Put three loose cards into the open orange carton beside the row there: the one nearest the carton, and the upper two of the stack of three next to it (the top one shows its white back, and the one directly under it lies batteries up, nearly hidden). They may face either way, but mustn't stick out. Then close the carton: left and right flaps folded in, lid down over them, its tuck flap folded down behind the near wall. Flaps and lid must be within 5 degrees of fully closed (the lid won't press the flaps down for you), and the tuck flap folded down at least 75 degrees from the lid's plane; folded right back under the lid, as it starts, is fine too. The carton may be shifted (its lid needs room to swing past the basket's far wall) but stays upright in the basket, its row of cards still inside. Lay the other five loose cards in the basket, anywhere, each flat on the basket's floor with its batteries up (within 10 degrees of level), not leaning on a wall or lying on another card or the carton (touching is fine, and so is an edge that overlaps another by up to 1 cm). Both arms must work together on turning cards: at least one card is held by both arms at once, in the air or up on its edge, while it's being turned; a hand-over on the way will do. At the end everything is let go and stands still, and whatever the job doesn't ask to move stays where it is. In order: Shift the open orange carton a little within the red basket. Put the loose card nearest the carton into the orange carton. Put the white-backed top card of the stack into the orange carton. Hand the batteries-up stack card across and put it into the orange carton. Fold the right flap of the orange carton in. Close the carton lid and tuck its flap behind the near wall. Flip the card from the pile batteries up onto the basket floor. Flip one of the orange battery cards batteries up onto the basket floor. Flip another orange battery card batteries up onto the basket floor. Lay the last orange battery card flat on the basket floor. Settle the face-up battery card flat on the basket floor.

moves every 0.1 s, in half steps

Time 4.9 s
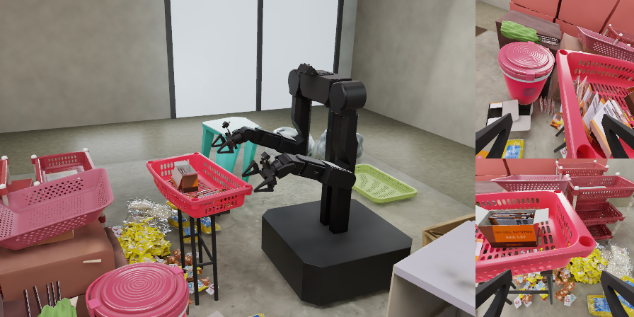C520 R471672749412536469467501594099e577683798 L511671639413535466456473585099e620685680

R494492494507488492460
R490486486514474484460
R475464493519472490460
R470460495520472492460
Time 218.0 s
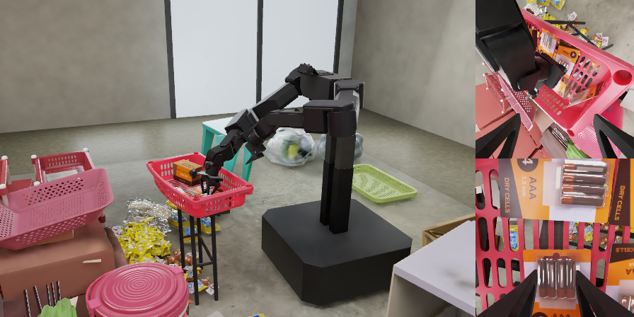C520 R466701672477596484447502585042e506630746 L503649657444576534562565456070e588587600

R494514517491506495490 L476514491511466487460
R490512522493506495490 L473514492513466488460
R482506526495506496490 L472512490513466488471
R485506524497504497490 L472514488513466488487
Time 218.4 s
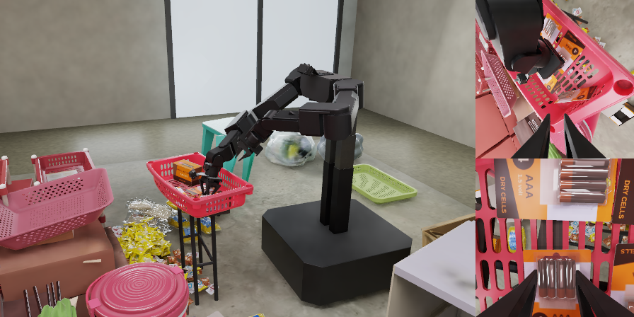C520 R466703673479596481448506585042e506632747 L499652655444578527576561479014e585589601

R491506520 L470514489513466488500
R491506518 L474516490513464488500
R491506518501504498514 L472516488513464488500
R493506519501504498512 L476516491513466488500
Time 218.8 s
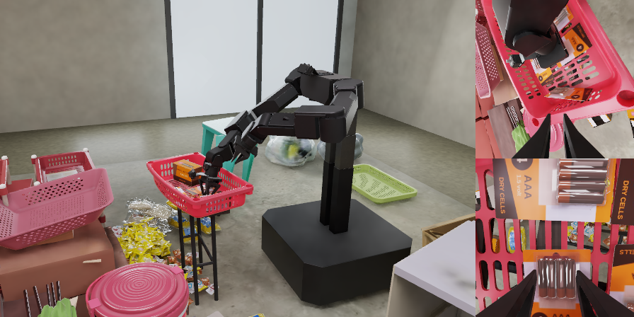C520 R466703673479596480448506585048e506632748 L495654653445581520584555506014e582592602

R494504517501502498509 L472514490511466487500
R493504514 L475514493514466486500
R494474521496504499500 L471514492513466488500e480530510
R498444523494504498500 L474516490513466488500e482532508
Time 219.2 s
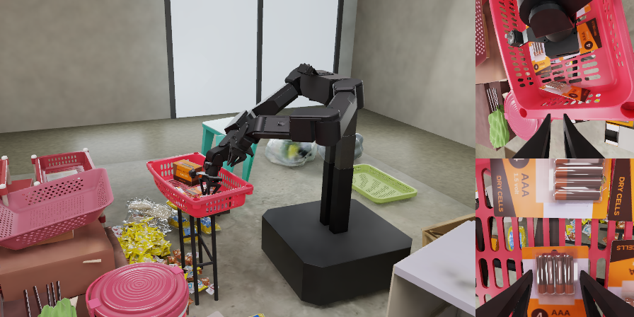C520 R466701675480596481450507586052e505632750 L491657650449585514584545531014e578595604

R494450517494500500500 L482512498511478493500
R494446511483502500507 L482510496508480495500
R497430509473504499507 L479508493512470490500
R494424523463504497500 L476516496514466486500
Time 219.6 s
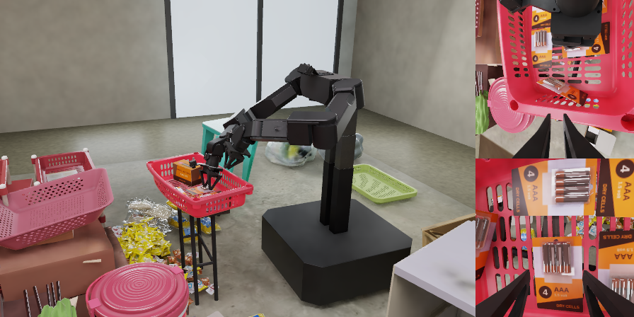C520 R466691676481593469452518586059e502633760 L488659648452587510578537550014e576599605

R493434531461506497500 L474518497513466488500
R503444533462506495500 L476516496513466488500
R509444527460506494500 L477516494514464486500
R506436524459506496500 L475516493513464488500
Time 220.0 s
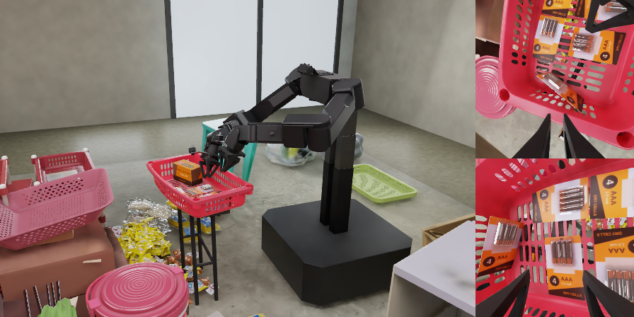C520 R466680680481582446458542580059e503639776 L484662647458591506565525572014e572602607

R502436529461506497500 L474516495513466488500
R502436530461506497500 L478516496516466486500
R503436533461506497500 L477516494515466488500
R503436533460506498500 L477516494513466488500
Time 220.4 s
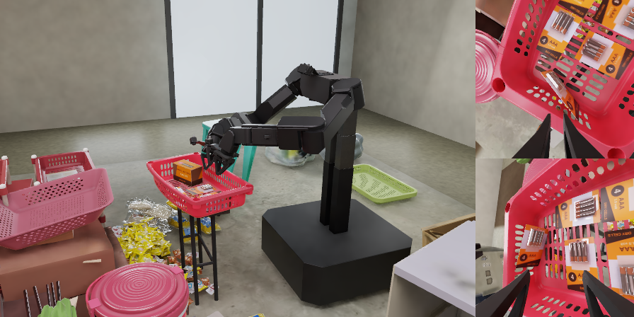C520 R467669684481565427463564567059e508646787 L481664645465594505546512588014e568605610

R500436534460506498500 L477518494514464486500e475528521
R501444532467506499500 L475516497516464486500e473528522
R497450531473506499500e533534531 L475516499517464487500
R500460523481504500500e525524520 L477516494513466488500
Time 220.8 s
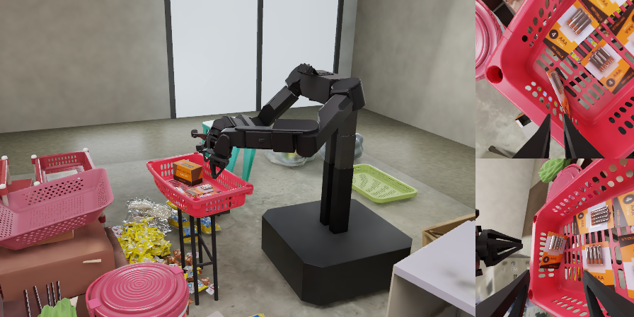C520 R467661688479549415467578553059e514653793 L477667643473596506523501597014e563609614

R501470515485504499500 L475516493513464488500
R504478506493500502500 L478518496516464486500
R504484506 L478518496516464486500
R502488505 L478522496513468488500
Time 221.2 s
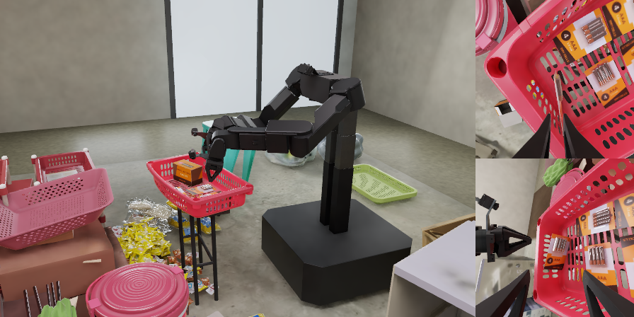C520 R467659689478546414468580551059e515655794 L473670641479597508497491600014e558611618

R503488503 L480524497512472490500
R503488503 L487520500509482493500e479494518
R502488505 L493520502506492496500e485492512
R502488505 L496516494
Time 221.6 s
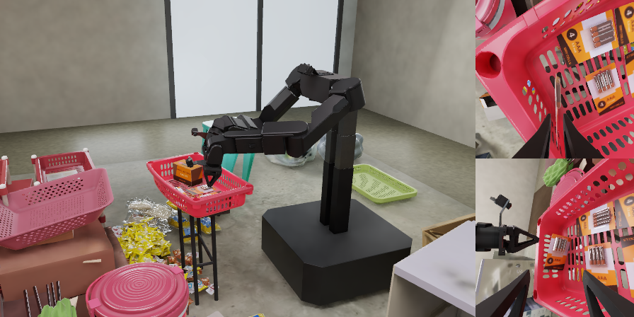C520 R467659689478546414468580551059e515655794 L472675641483598512486486598014e555612621

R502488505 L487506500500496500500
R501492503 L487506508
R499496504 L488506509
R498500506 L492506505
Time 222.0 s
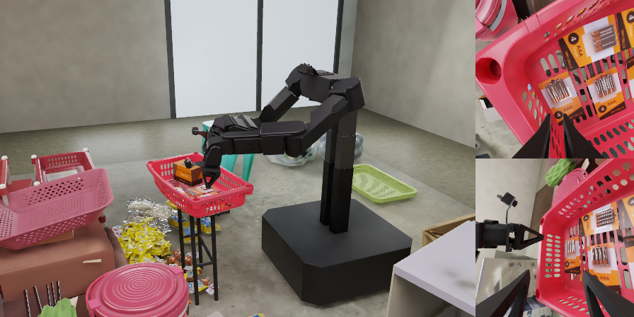C520 R467658689478545413467580550059e515655794 L470676641482598511485486598014e554612622

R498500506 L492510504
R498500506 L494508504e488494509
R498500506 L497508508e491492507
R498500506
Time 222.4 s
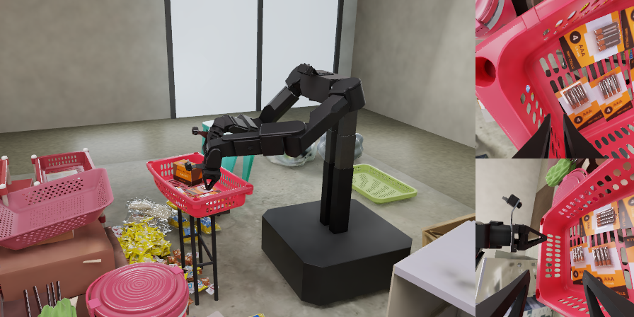C520 R468658689478545413467580550059e515655794 L471679641483598511484486598014e553612623

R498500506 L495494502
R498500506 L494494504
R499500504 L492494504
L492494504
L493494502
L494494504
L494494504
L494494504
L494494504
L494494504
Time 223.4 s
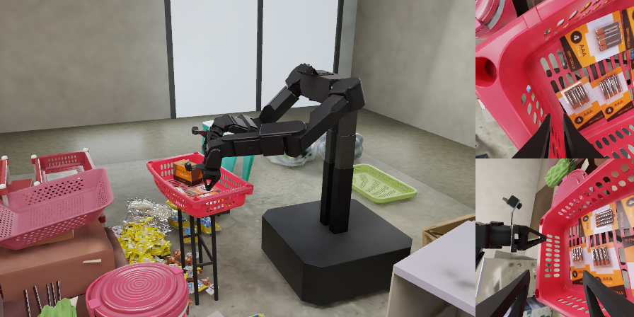C520 R467657689478545413467580550059e515655795 L471679641483598511484486598014e553612623

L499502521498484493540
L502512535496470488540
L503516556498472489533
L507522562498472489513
